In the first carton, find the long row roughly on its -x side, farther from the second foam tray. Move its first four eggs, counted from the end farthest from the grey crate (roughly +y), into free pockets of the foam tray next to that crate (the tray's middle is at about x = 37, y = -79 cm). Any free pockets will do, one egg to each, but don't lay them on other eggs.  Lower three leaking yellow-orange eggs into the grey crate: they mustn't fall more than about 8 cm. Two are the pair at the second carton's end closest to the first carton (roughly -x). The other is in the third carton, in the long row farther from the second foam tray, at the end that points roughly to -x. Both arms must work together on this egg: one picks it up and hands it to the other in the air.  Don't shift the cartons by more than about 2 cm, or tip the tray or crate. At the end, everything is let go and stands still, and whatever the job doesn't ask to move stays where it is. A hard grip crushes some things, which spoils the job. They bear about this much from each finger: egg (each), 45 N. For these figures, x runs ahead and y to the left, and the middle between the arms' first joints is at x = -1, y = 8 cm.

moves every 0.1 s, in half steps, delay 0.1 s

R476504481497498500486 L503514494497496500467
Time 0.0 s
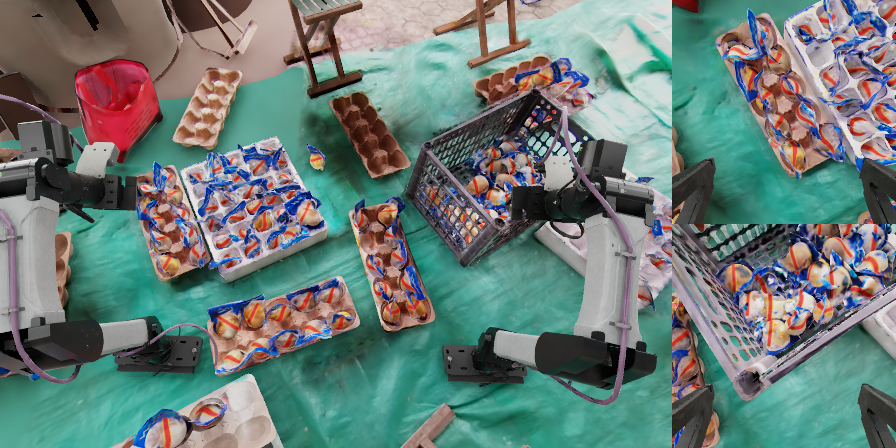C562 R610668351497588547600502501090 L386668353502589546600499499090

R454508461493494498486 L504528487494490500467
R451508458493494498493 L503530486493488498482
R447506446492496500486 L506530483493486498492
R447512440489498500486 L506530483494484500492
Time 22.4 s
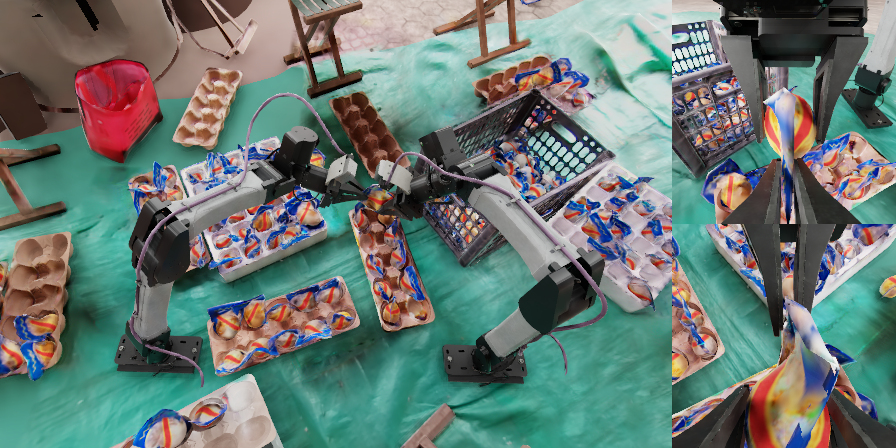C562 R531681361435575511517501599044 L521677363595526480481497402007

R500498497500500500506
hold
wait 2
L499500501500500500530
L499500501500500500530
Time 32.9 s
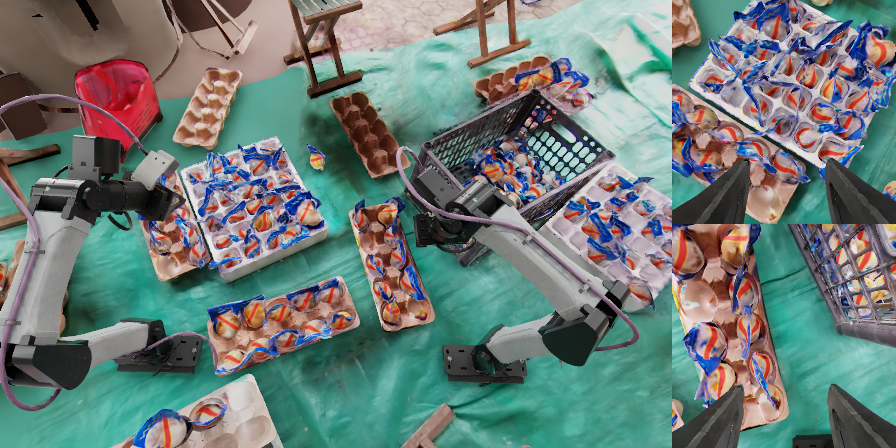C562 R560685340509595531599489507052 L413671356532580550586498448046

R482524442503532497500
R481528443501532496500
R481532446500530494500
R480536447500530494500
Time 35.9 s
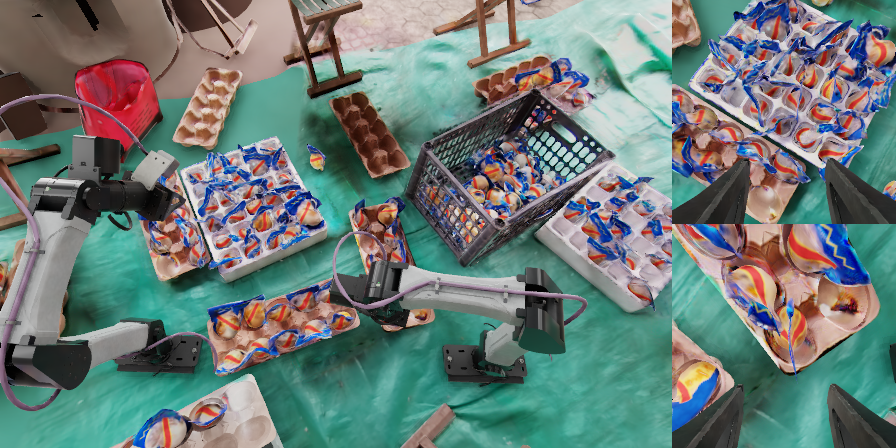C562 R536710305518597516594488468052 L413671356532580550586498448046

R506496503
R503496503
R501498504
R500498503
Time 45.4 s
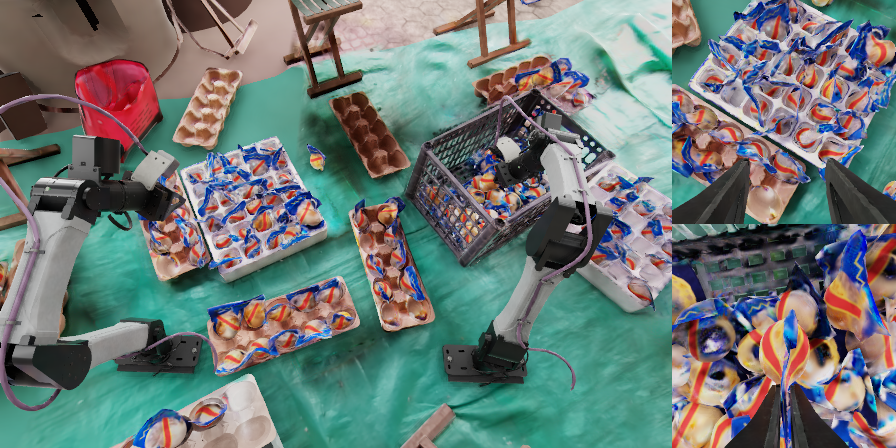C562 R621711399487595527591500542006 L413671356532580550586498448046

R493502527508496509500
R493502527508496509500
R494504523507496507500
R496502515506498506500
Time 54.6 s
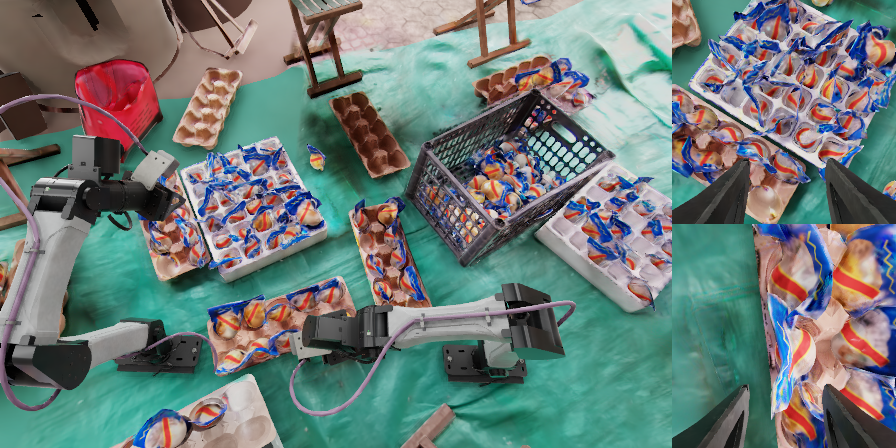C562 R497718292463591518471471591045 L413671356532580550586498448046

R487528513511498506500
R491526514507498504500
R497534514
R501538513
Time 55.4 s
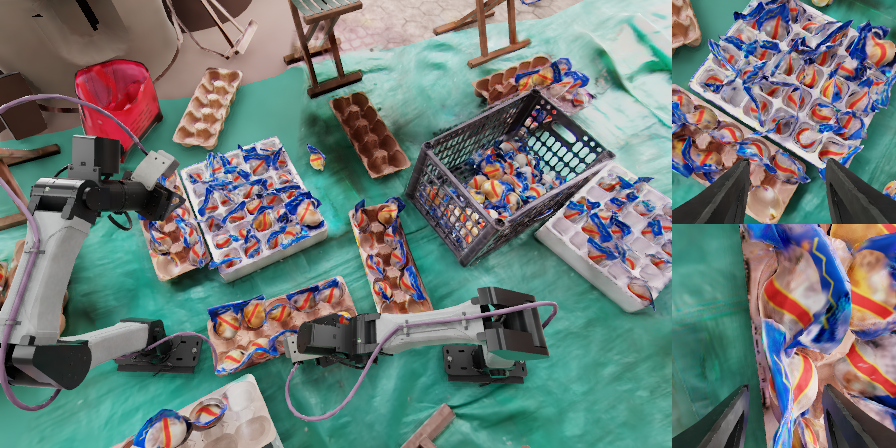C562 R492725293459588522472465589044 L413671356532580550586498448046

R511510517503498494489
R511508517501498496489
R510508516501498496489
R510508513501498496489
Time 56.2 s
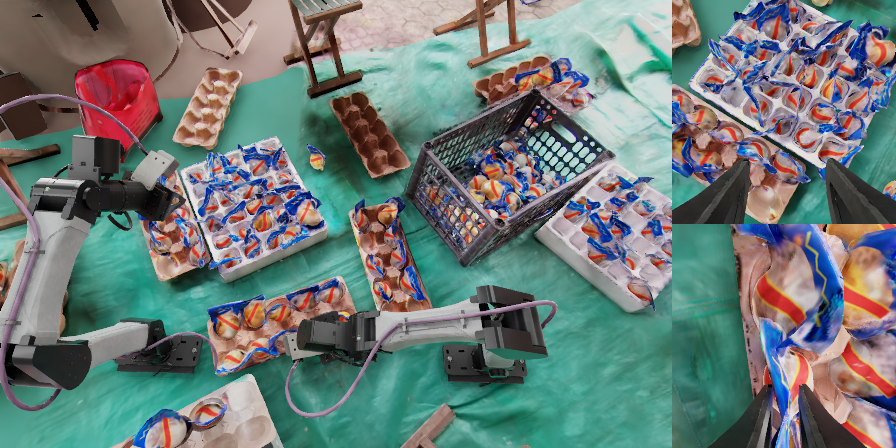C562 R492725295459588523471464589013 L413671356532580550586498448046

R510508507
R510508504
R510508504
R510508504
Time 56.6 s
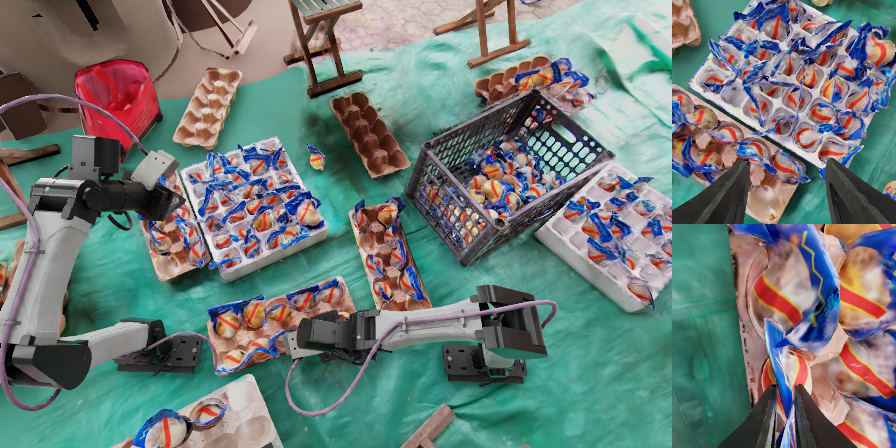C562 R491725295459588523471464589010 L413671356532580550586498448046

R510508504
R510508504
R511508503
R510508502
R511508503
R508508503
R510508504
R508508503
R500482500499500501500
R490456498500498508500
R490434498500500508500
R490412498501500507500
R489386497500500508500
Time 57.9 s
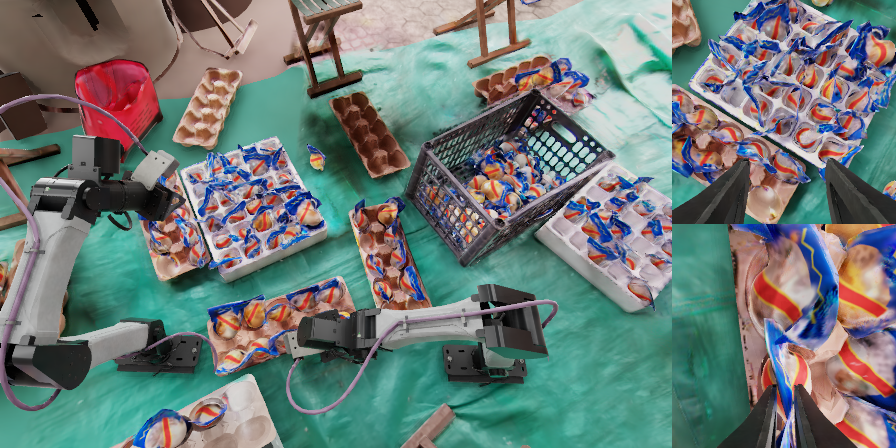C562 R492724295460589522470464589010 L413671356532580550586498448046

R486366497500500511500
R510356507500508511500
R535354516497516508500
R569364533494528508500
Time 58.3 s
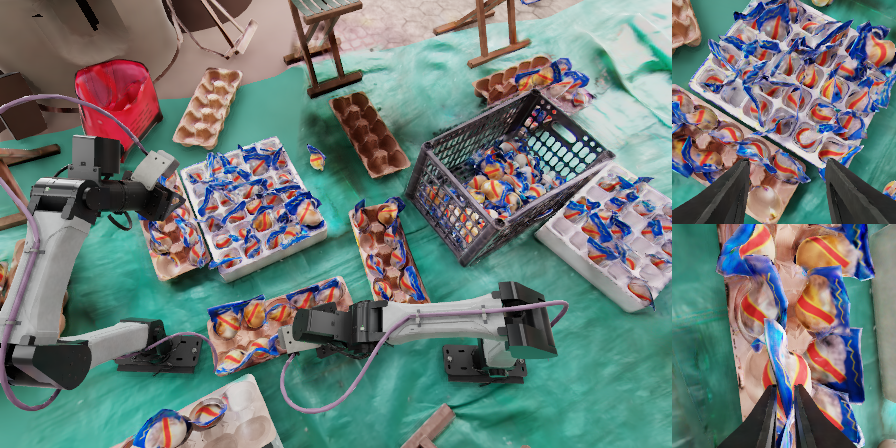C562 R491709296457588522472464589010 L413671356532580550586498448046

R588374545491538508500
R593396547491540508500
R589412542491540508500
R577424536494538508500
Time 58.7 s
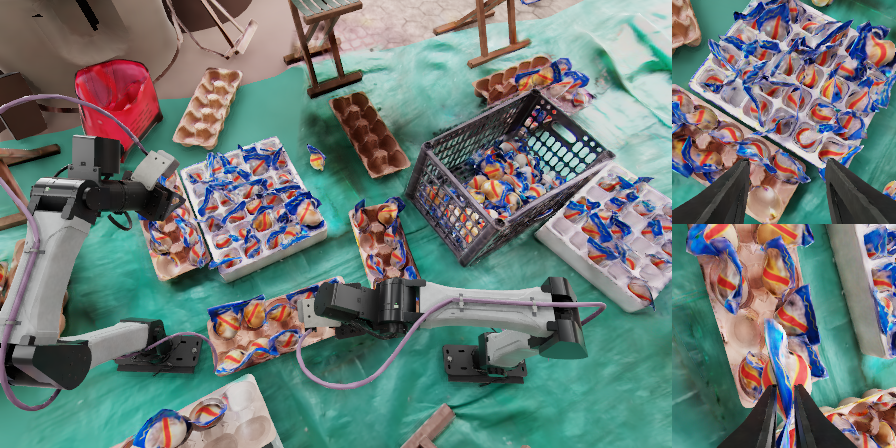C562 R503694303460588526487467594010 L413671356532580550586498448046

R576428535493538510500
R576428538494538511500
R574426539497538514500
R574426539498538516500
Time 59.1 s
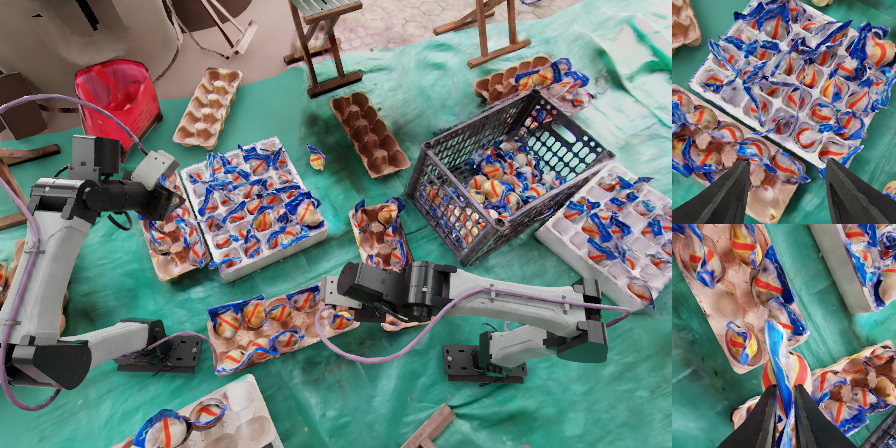C562 R513689309464589529502470595010 L413671356532580550586498448046

R576428538498538516500
R576432538498538516500
R577434539498538516500
R577434536498536516500
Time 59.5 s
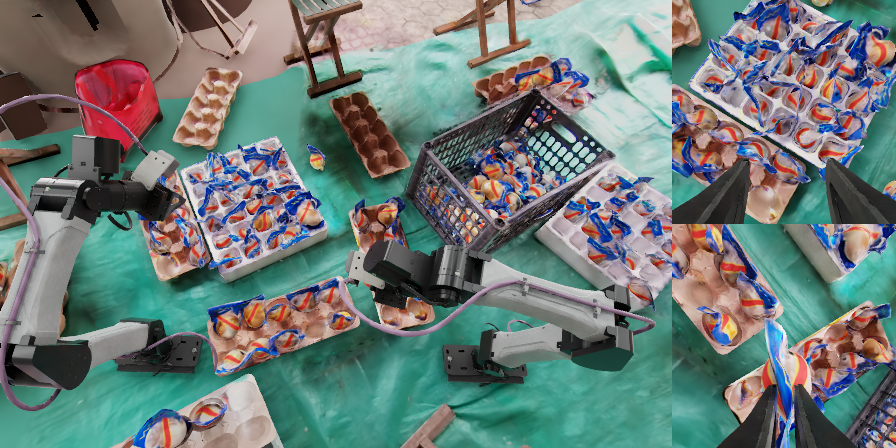C562 R525683316467589533521473594010 L413671356532580550586498448046

R577434534498536516500
R577434531500536517500
R577436528498536518500
R576440524498534518500
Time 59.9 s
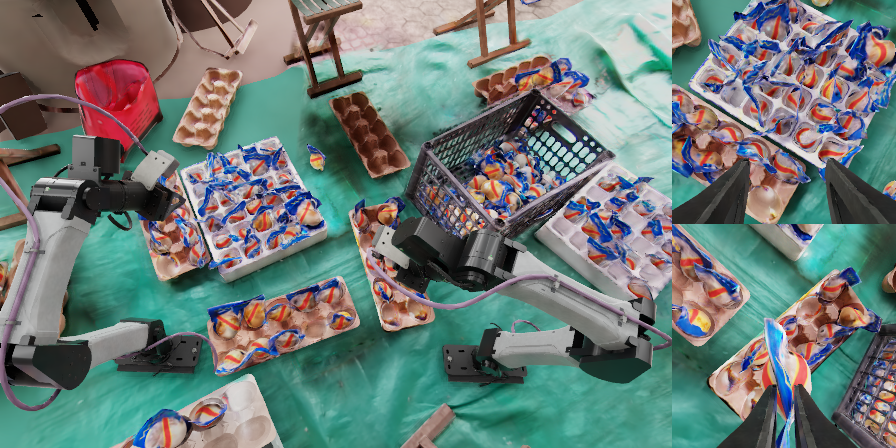C562 R539677324471588539542475587010 L413671356532580550586498448046

R576440521498534518500
R576442518500534517500
R572444517500532517500
R573444515501532518500
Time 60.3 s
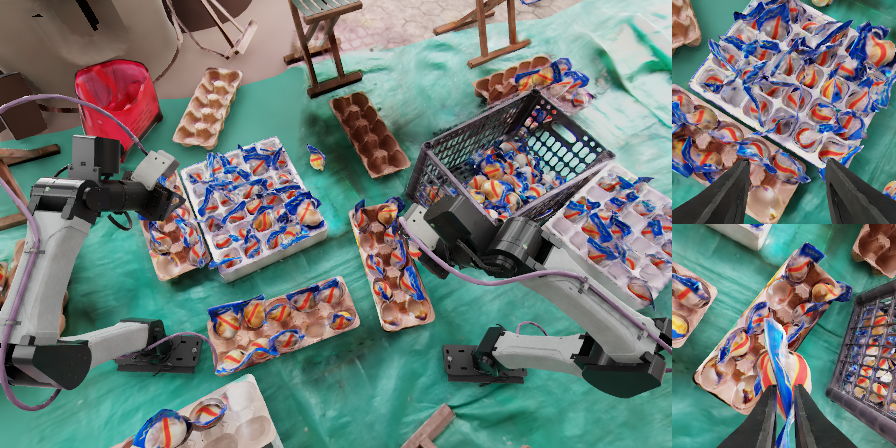C562 R552671330476587543560479577010 L413671356532580550586498448046

R576444515501534518500
R569446511504530518500
R569446508505530517500
R571448507505530517500
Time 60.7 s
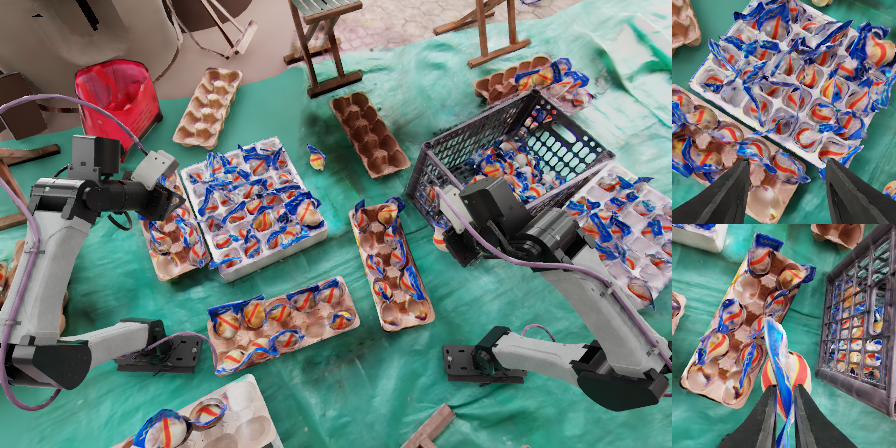C562 R563667334480586546574482565010 L413671356532580550586498448046

R566450505505528517500
R568450504508528517500
R568450501508528517500
R559450498508524514500
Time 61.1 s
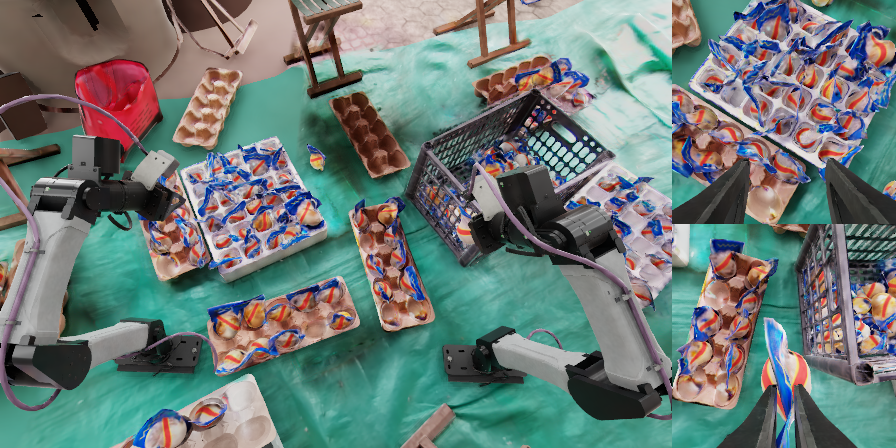C562 R578663338486585550588487547010 L413671356532580550586498448046

R561450497511526514500
R564452497511526514500
R558458497511524511500
R559460498513524510500
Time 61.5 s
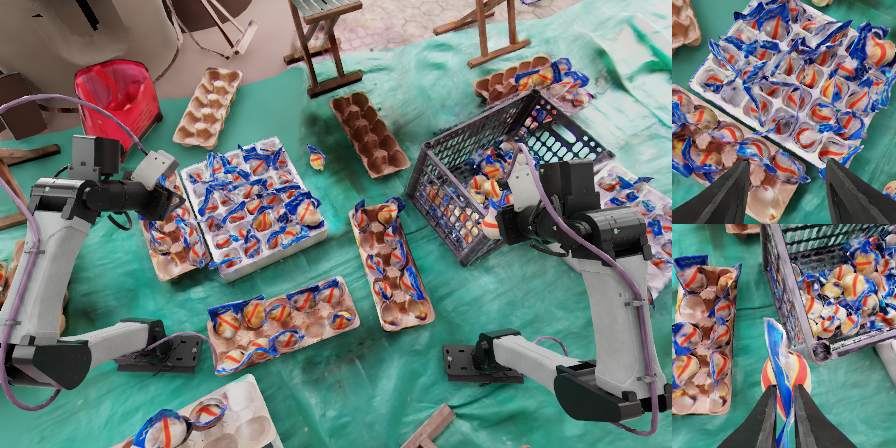C562 R591659339492584553596491527010 L413671356532580550586498448046

R559464501513524510500
R557466504510522510500
R561470508511524509500
R559476512510522507500
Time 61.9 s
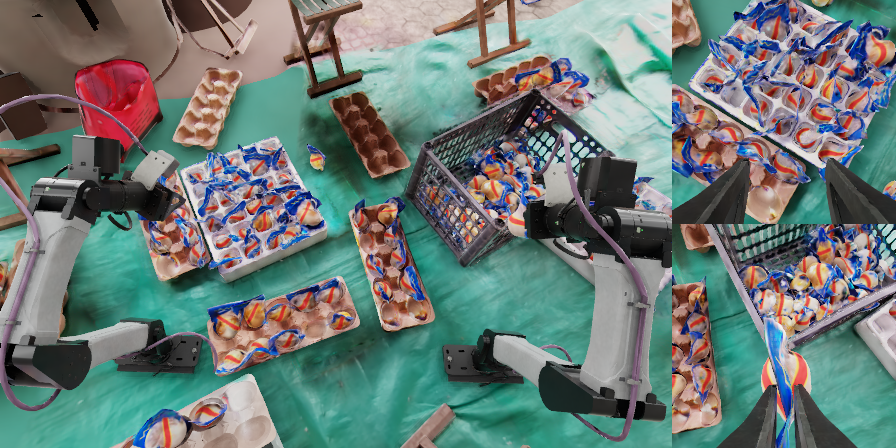C562 R603657340500583555599494509010 L413671356532580550586498448046

R562480512508522506500
R563482519508522506500
R566484525510522504500
R568486526511524503500
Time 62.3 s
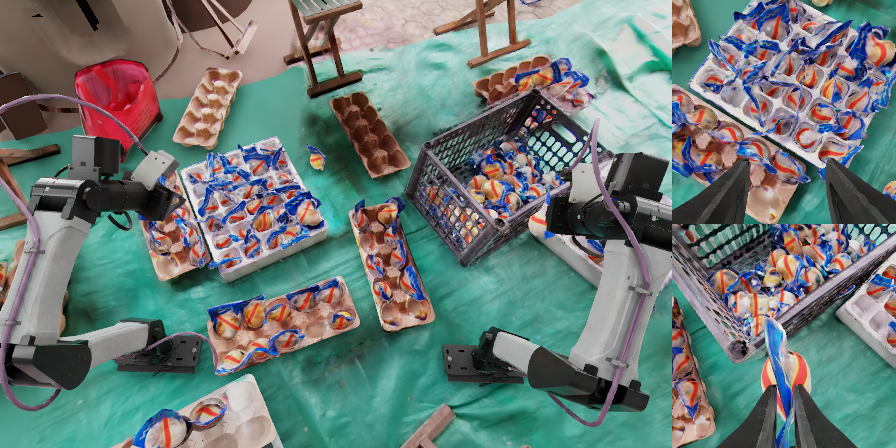C562 R614658340505585553600497494010 L413671356532580550586498448046

R570488529511524500500
R570492532510524499500
R572496534508524500500
R574500536507526502500
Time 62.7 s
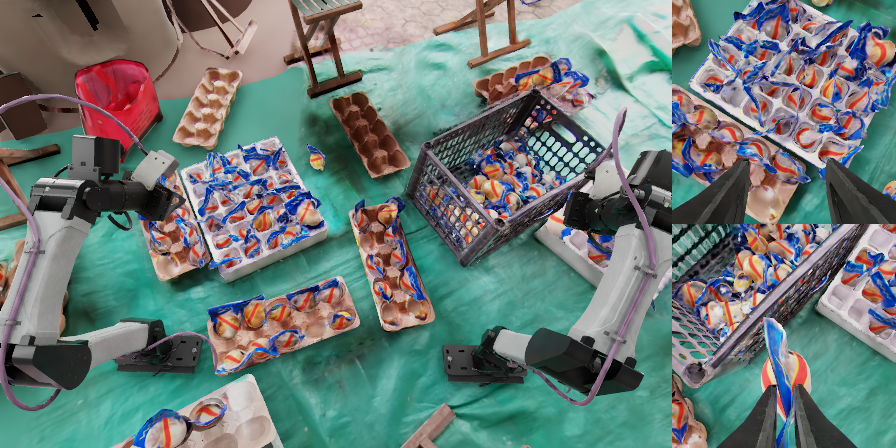C562 R627661342512586549598499478010 L413671356532580550586498448046

R579504535506528500500
R576502535507528499500
R579502535506528497500
R579504535504528496500
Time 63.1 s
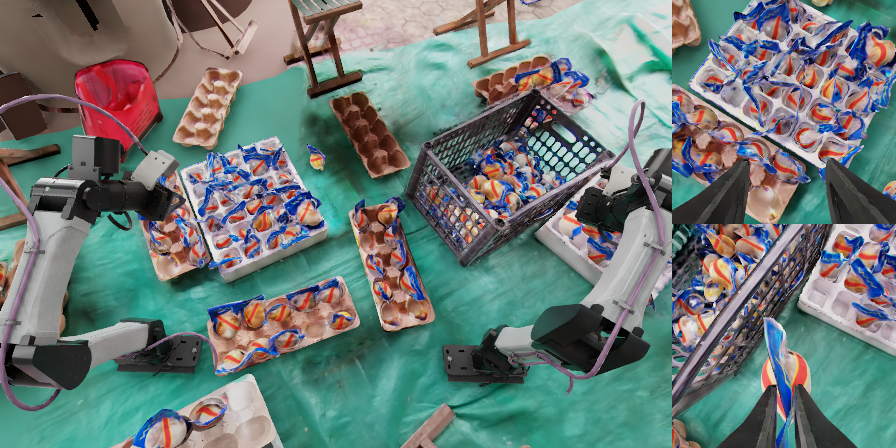C562 R640668346515589543593502463010 L413671356532580550586498448046

R579506535504528496500
R580510534503528497500
R580512534503530497500
R580510534501530496500
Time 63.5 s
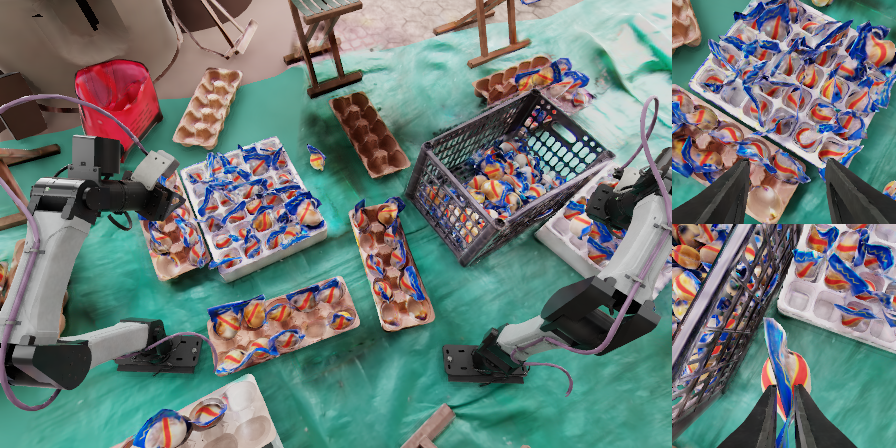C562 R652675350518592536587502451010 L413671356532580550586498448046

R577514534501528496500
R576516532501528499500
R577518531501528499500
R575524531501528499500
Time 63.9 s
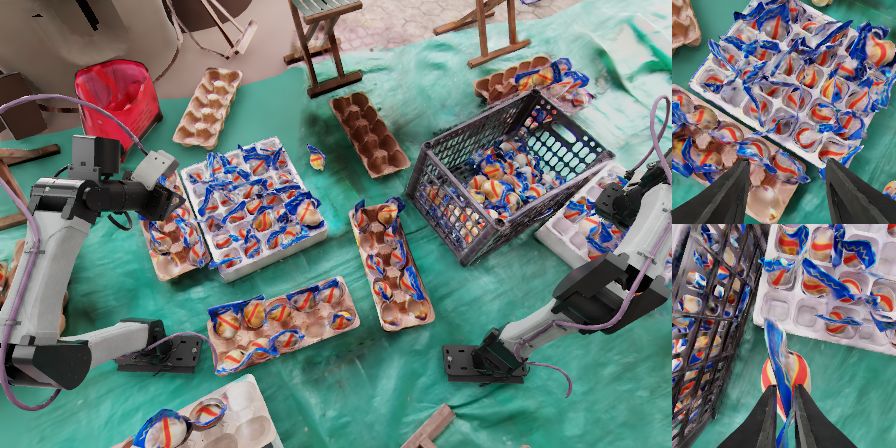C562 R663682354519594529580502440010 L413671356532580550586498448046

R570528529501526499500
R563526528503524497500
R549510522503520494500
R539506520504516493500
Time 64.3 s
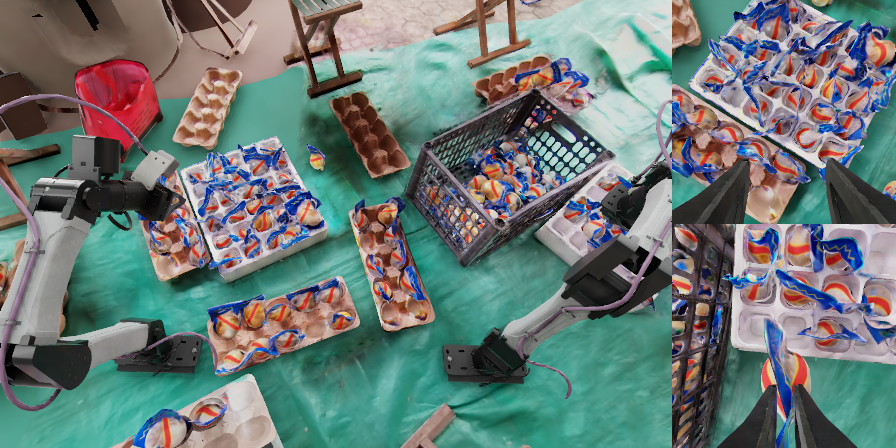C562 R673692357519595523573502432010 L413671356532580550586498448046

R529502519506512494500
R528504517506510494500
R527506516506510494500
R522506514506510494500
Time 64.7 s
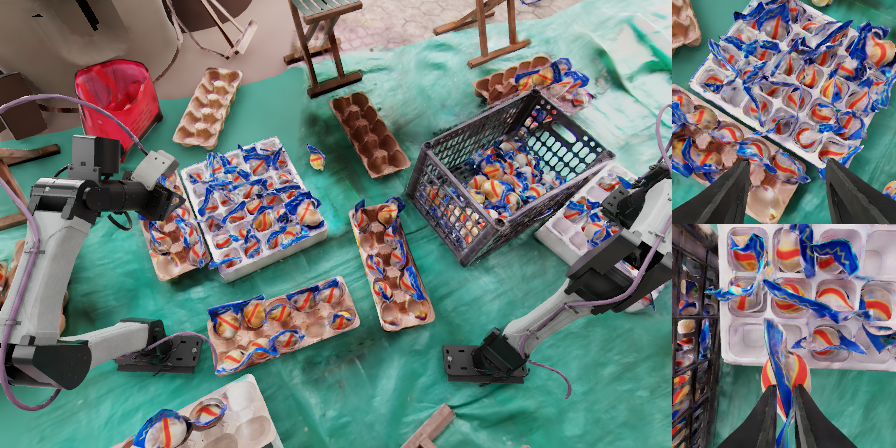C562 R676696358520596521570502428010 L413671356532580550586498448046

R517504514503508494500
R514508512501508496500
R513512510500506497500
R513512510501506499500
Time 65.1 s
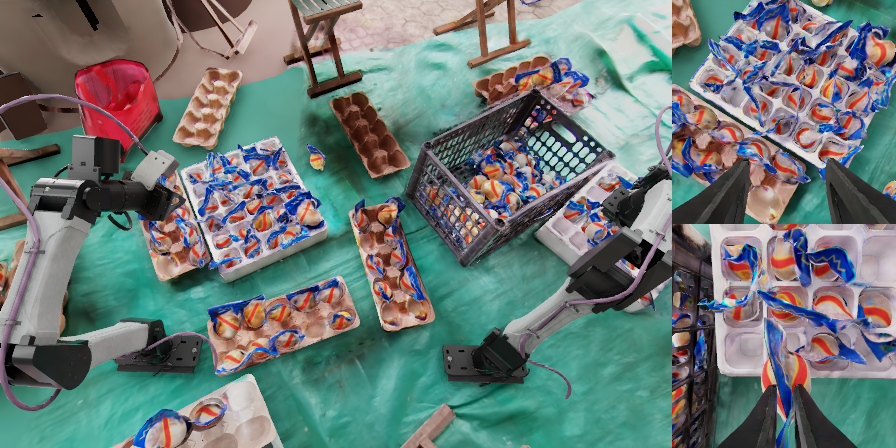C562 R678697359521595522568502427010 L413671356532580550586498448046

R511510509501506499500
R508504506503506497500
R506500506
R503496506
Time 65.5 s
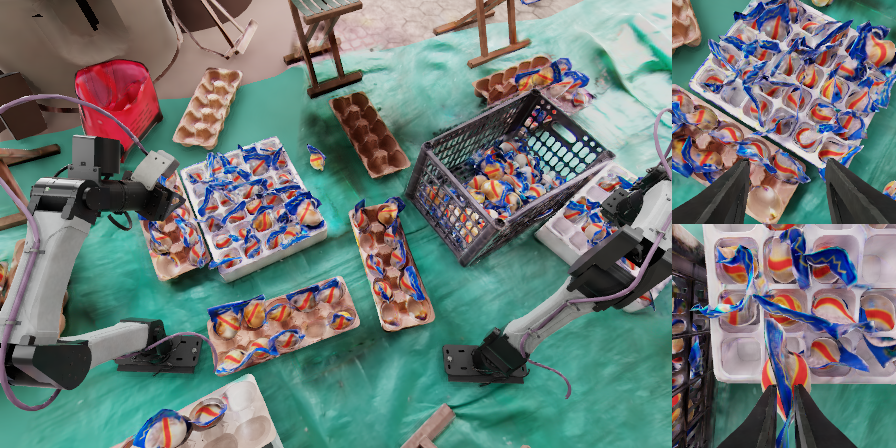C562 R680700359521595521567502426010 L413671356532580550586498448046

R503492506
R503490506
R503490506
R501490504
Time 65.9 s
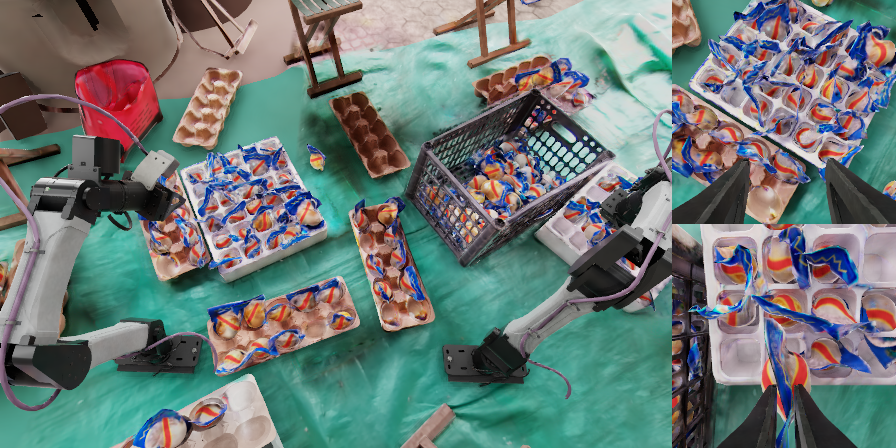C562 R680700359522595521566502425010 L413671356532580550586498448046

R501490504
R501490504
R500492503
R501492501
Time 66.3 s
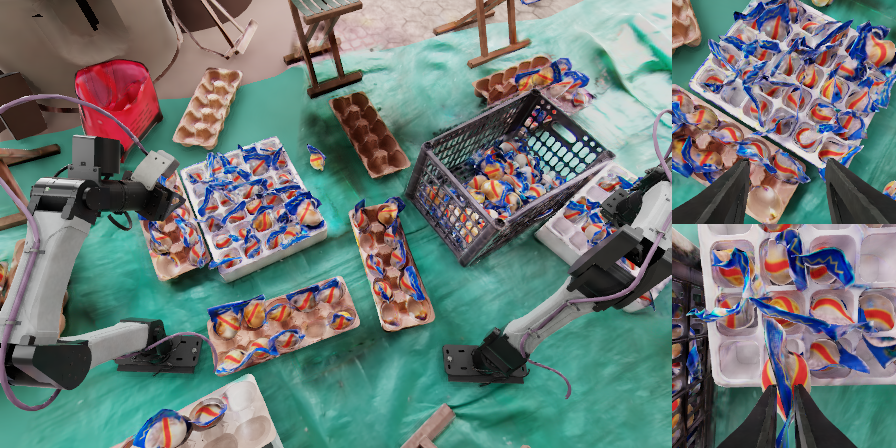C562 R680700359522595521565502424010 L413671356532580550586498448046

R501492501
R501492501
R500492503
R501492501
R501492501
R501492501
R501492501
R500494500
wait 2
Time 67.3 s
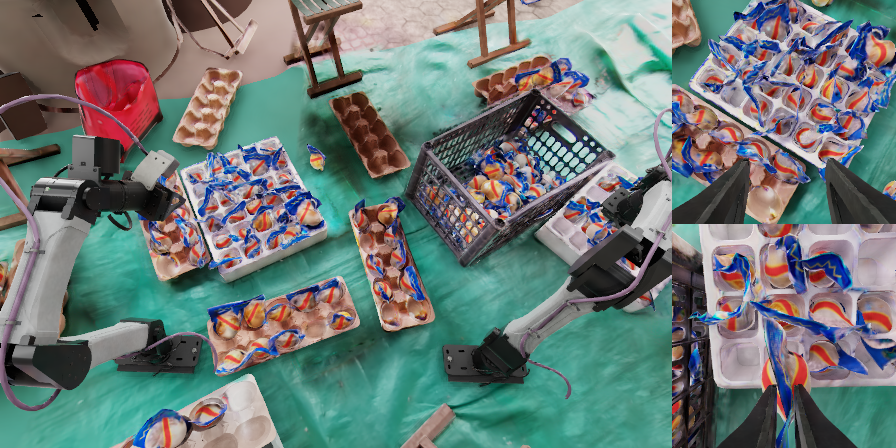C562 R681700360523595522565502424010 L413671356532580550586498448046

hold
R497504500
R499510501
R499516501
R499522501
R496528501
R494530500
R496530501
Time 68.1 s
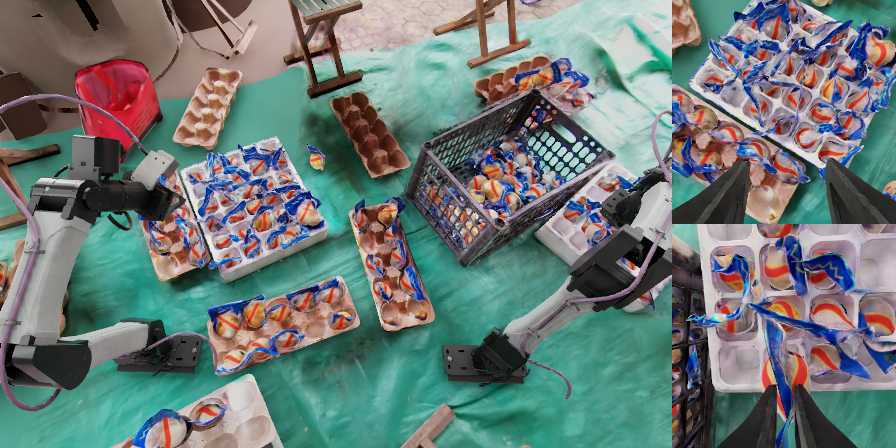C562 R681701360523595522565502424010 L413671356532580550586498448046

R496528501
R496528501
R496528501
R496528501
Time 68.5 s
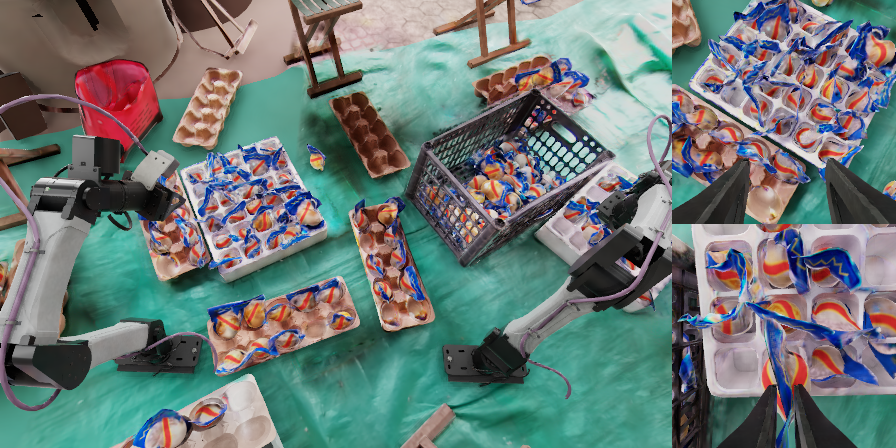C562 R681704360523595522565502424010 L413671356532580550586498448046

R494528503
R494528503
R494530500
R494530500
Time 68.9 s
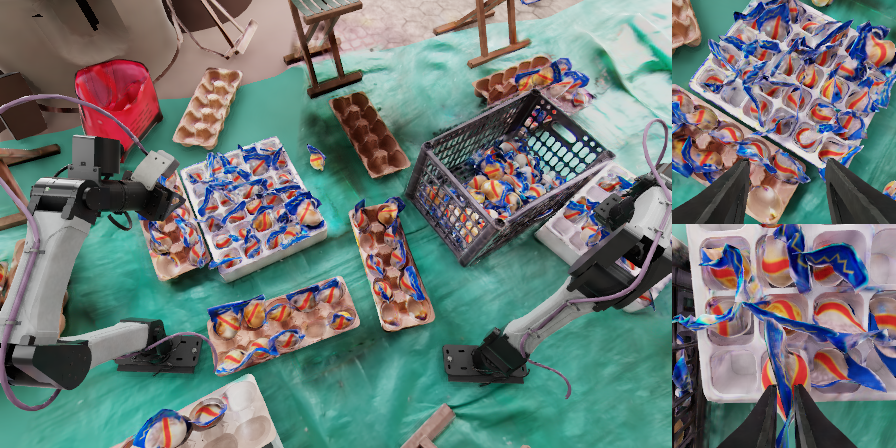C562 R681707360524595522565502424010 L413671356532580550586498448046

R494530500
R494530500
R494530500
R493530498
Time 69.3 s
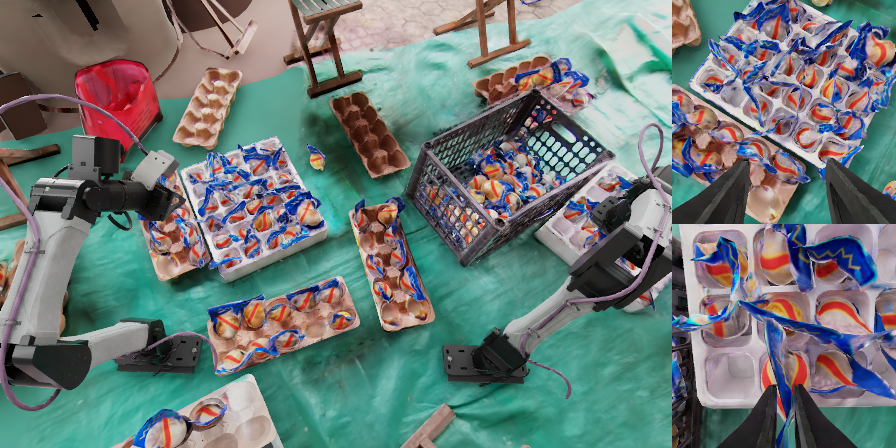C562 R681710360524595522565502424010 L413671356532580550586498448046

R494530500
R494532500
R494532500
R493534498
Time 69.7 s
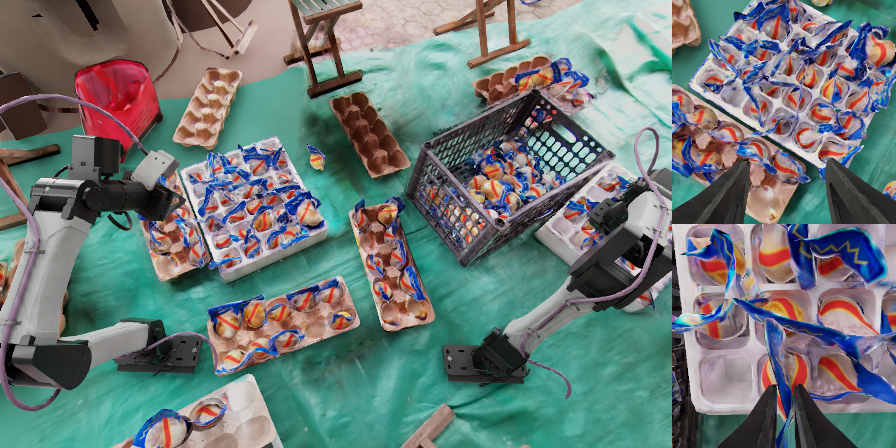C562 R681712360524595522565502424010 L413671356532580550586498448046

R493534498
R494540500
R494542500
R497548500
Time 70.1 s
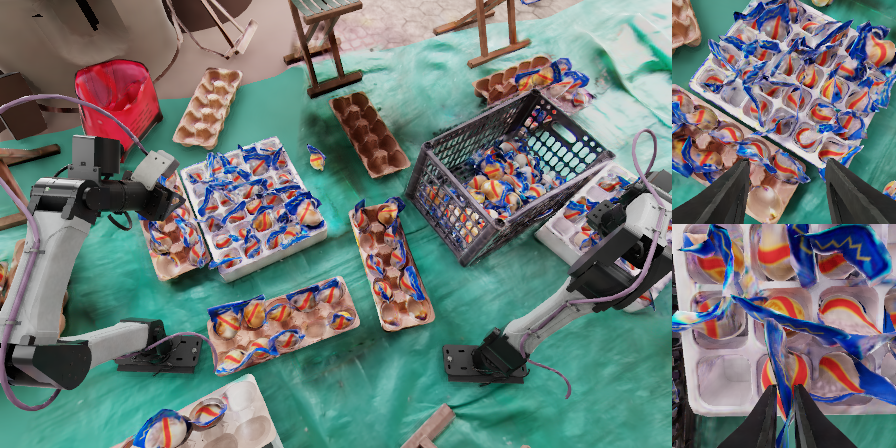C562 R681713360524594523565502424010 L413671356532580550586498448046

R496552501
R497558500
R500500500500500500500
hold
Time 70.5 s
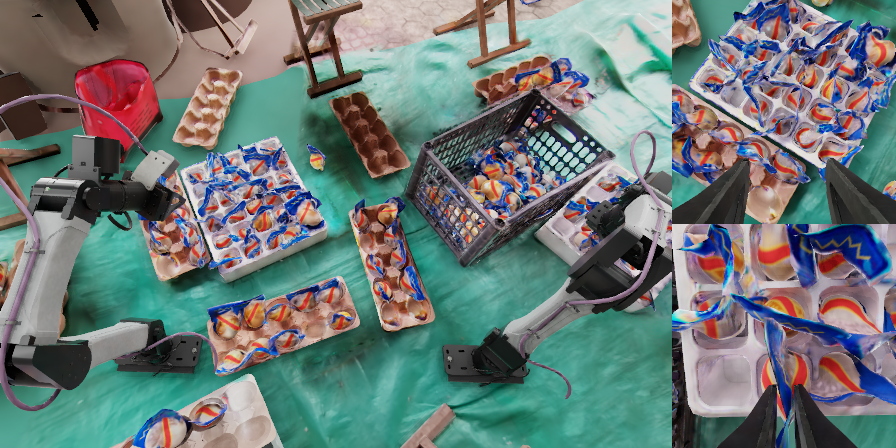C562 R681713360525594524565502424010 L413671356532580550586498448046

hold
hold
R497510500497500503500
R494516500494500506500
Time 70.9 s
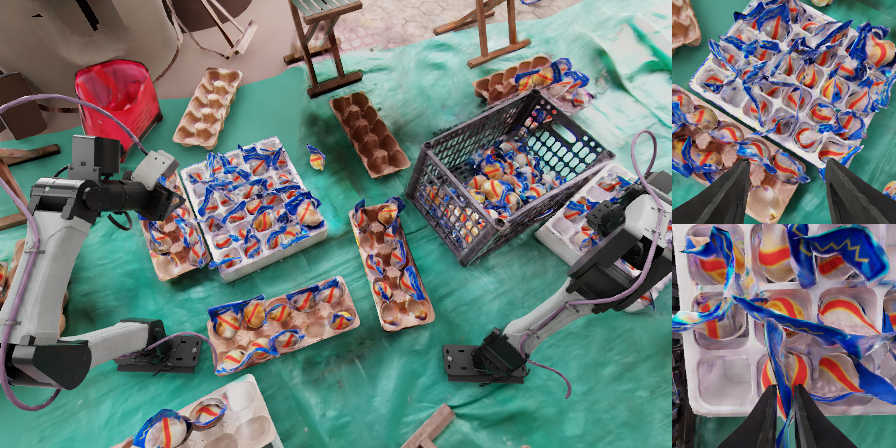C562 R681713360525594524565502424010 L413671356532580550586498448046

R496524499494500506500
R494532497493500507500
R494542497493500507500
R493546496493500507500
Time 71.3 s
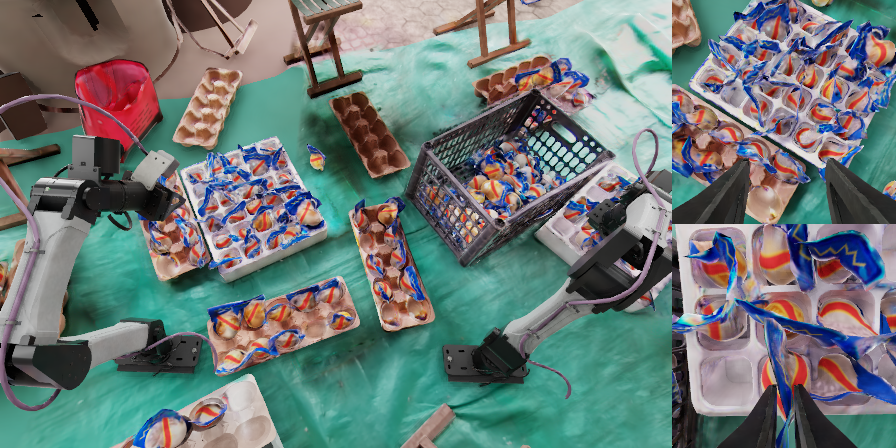C562 R681712360525594524565502424010 L413671356532580550586498448046

R494550497493500507500
R494554497494500506500
R493560498493500507500
R494564497493500507500
R494568497494500506500
R494574497494500506500
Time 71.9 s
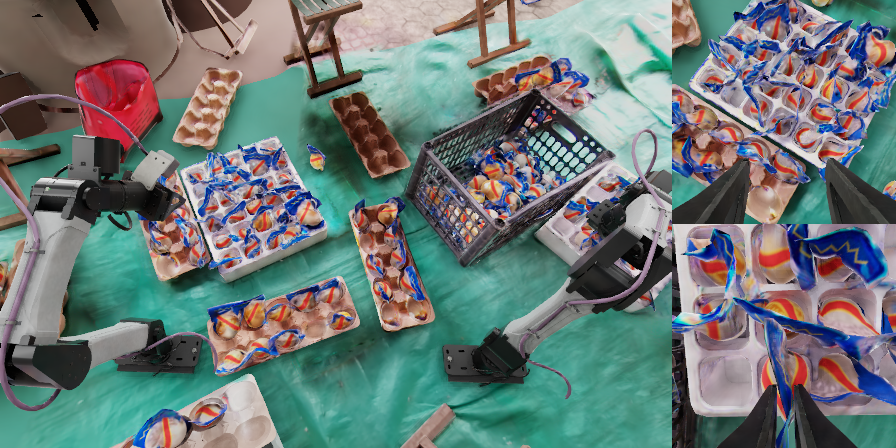C562 R681713360525594524565502424010 L413671356532580550586498448046

R500500500500500500500
R500500500
hold
R499504499
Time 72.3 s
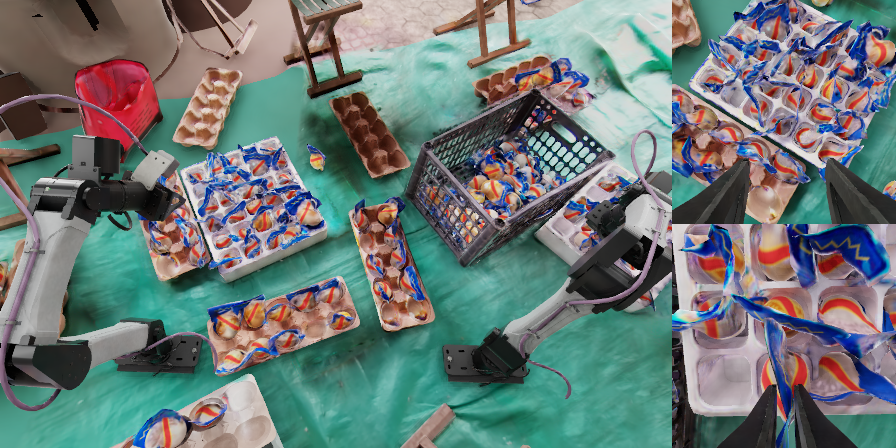C562 R681713360525594523565502424010 L413671356532580550586498448046

R499504499
R493502498499500501500
R487500496
R487500496
R487506496
R487514496
R487522496
R490520498
R492518500
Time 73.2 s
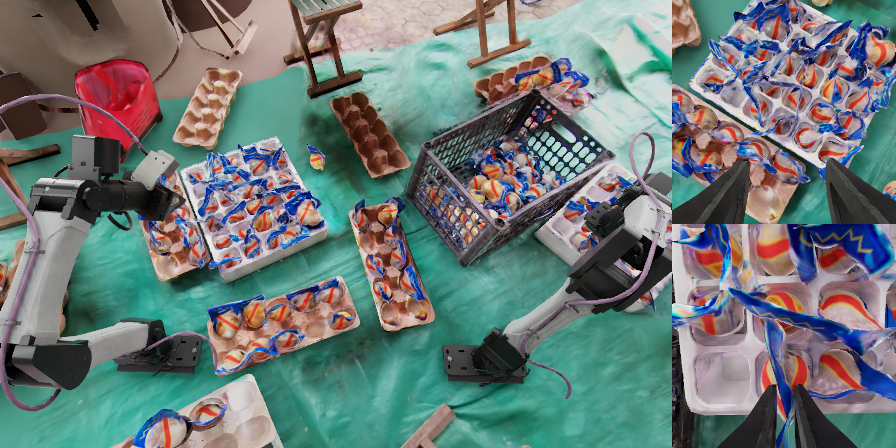C562 R680714359524594523565502424010 L413671356532580550586498448046

R493520501
R493524501
R493520501
R494520503
